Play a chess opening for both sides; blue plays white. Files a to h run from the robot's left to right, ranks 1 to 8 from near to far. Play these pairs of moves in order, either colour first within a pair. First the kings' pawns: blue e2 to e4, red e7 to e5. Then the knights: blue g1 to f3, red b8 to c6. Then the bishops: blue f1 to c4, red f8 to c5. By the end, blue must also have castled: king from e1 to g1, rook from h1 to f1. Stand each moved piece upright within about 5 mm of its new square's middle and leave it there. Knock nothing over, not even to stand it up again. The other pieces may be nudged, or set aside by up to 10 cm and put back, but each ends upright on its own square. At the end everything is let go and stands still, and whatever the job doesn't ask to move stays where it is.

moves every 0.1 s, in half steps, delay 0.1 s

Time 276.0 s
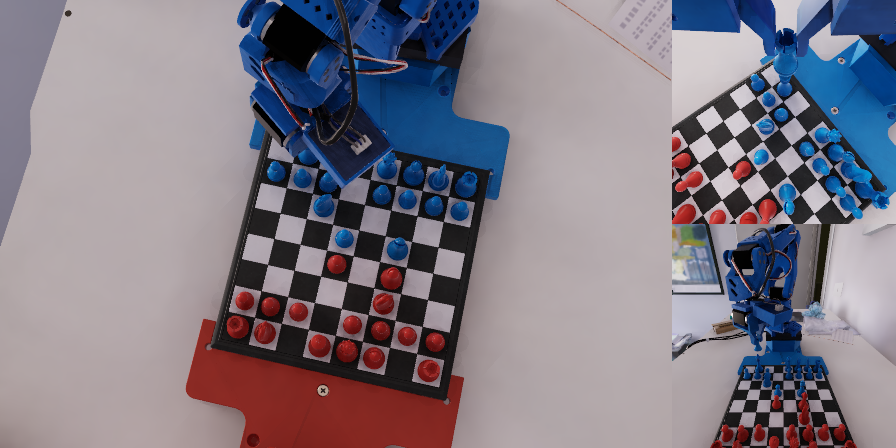C577 R499662299500600499422499438009

R518540500
R510532500
R507528503
R504528501
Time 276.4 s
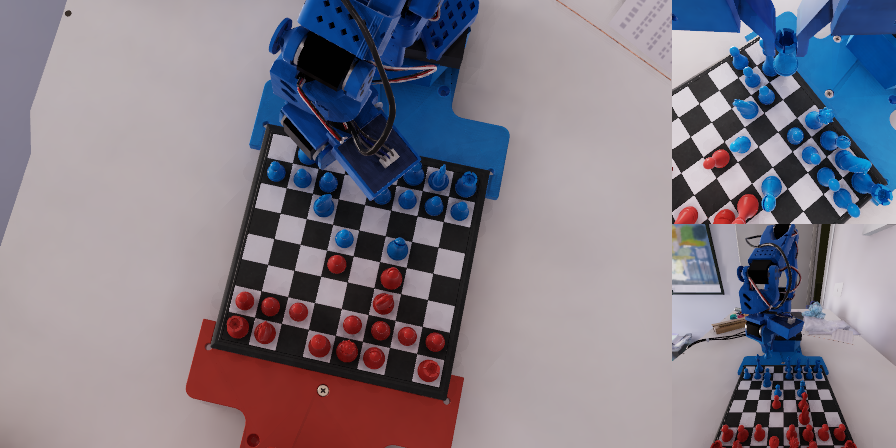C577 R502668299500600499422499437009

R503524503
R503520503
R502518502
R502516502
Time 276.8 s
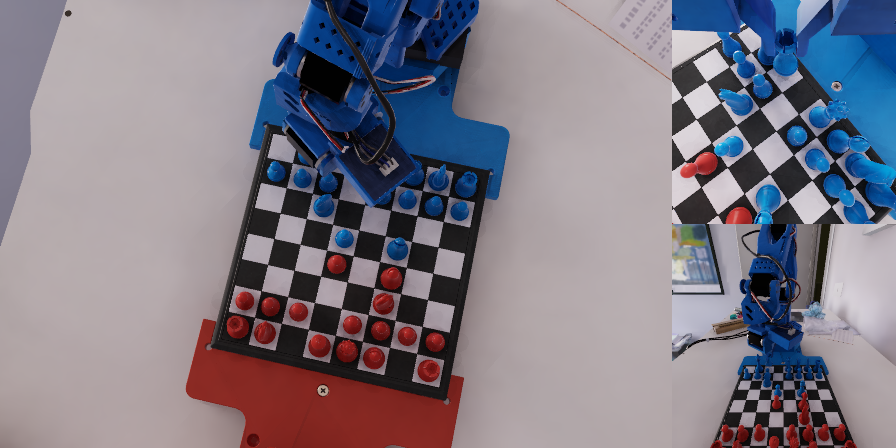C577 R502672299500600500422500437009

R502514502
R502514502
R502512502
R503506503
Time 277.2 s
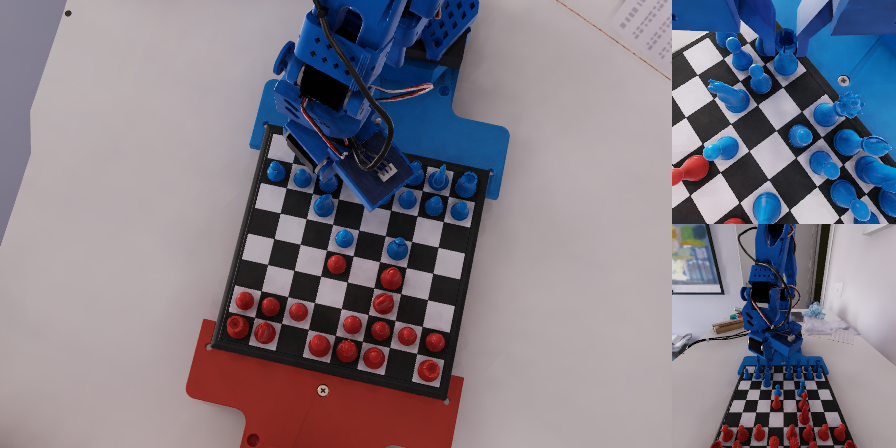C577 R502675299500600500422500437009

R503504503
hold
hold
R502500500500500500514
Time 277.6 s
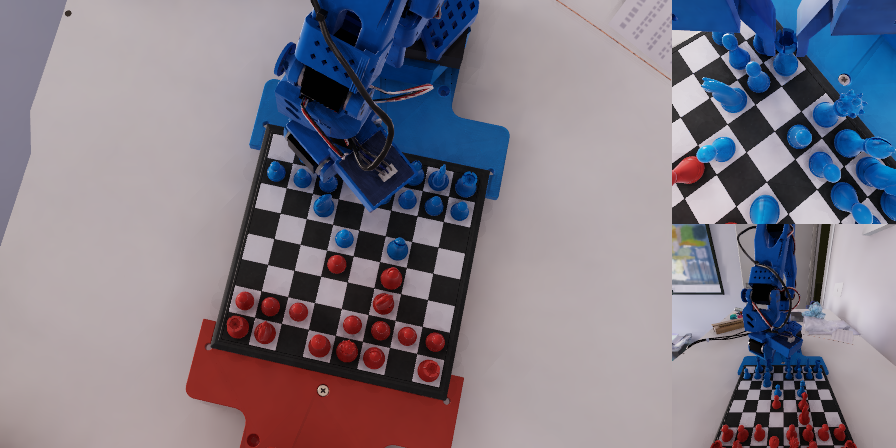C577 R502675299500600500422500437009

R502500500500500500506
R502484500
R502468500498498500500
R499450494
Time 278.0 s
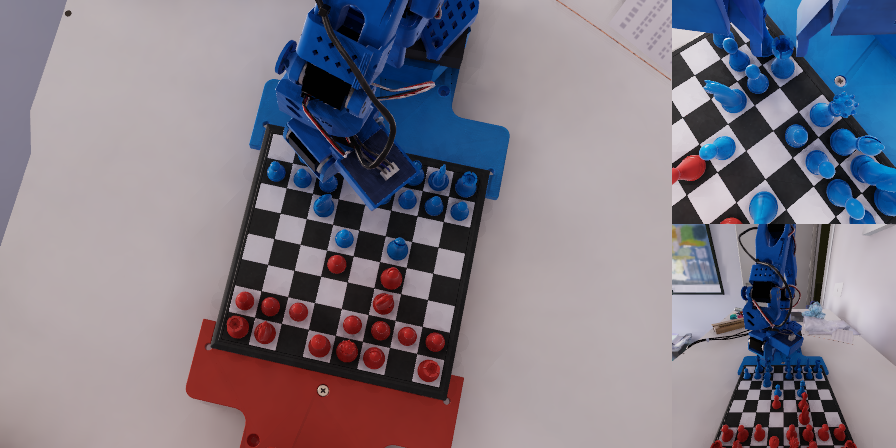C577 R502673299500600500422500437015

R498438490
R500428473500498500512
R506422462502500500512
R502452473498500500508
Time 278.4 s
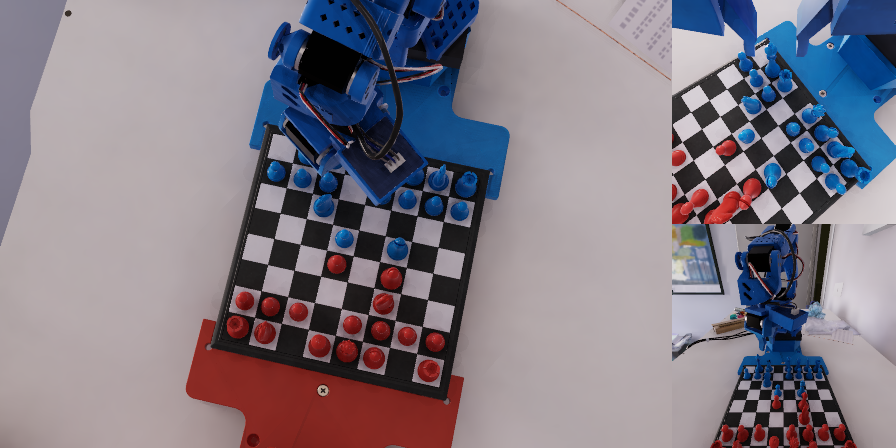C577 R503658295501600501422501437025

R500486492
hold
hold
hold
hold
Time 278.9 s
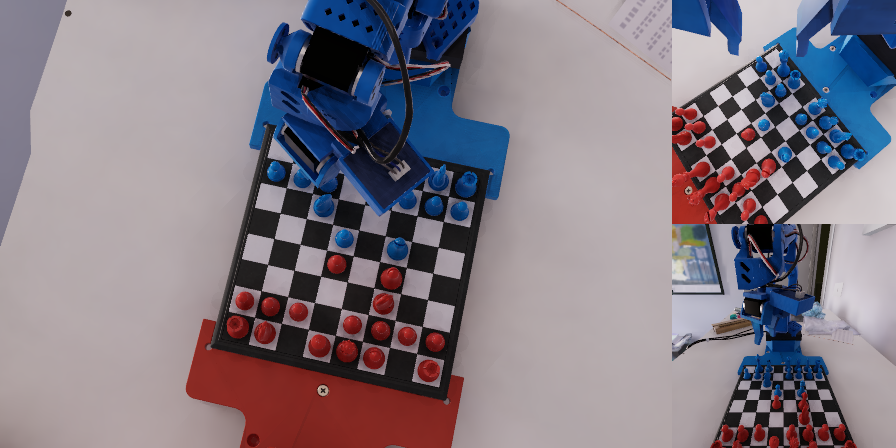C577 R503656293500600499423500437027

hold
hold
hold
hold
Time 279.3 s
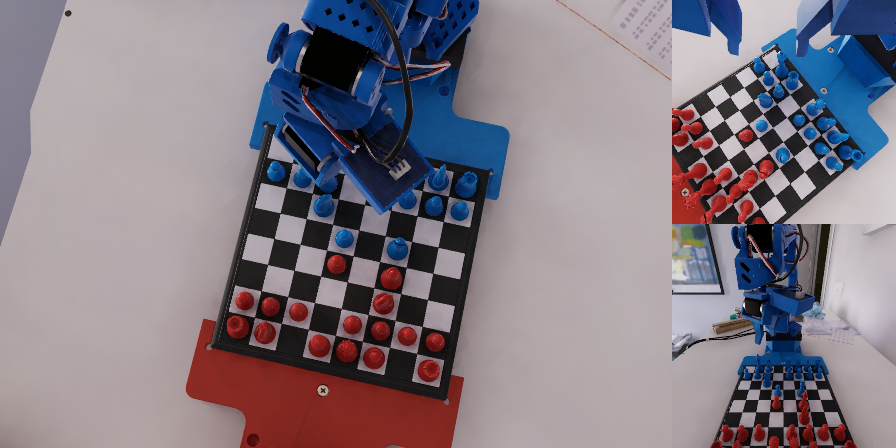C577 R503656294500600500423500437027

hold
hold
hold
hold
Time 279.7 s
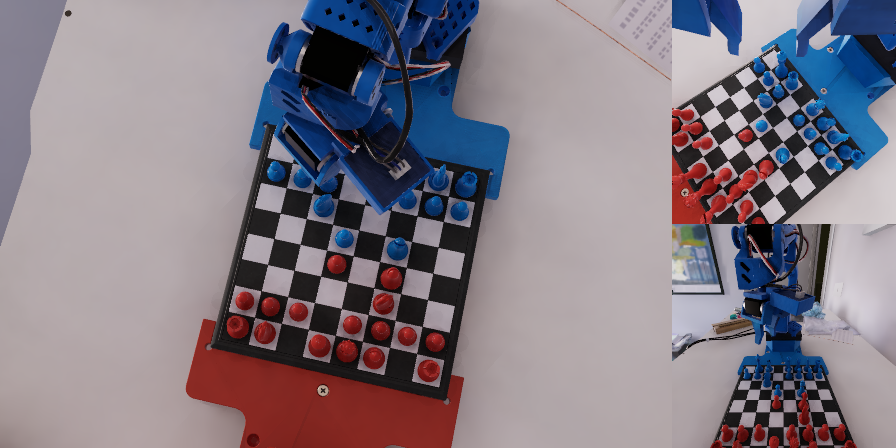C577 R503656294500600500423500437027

done
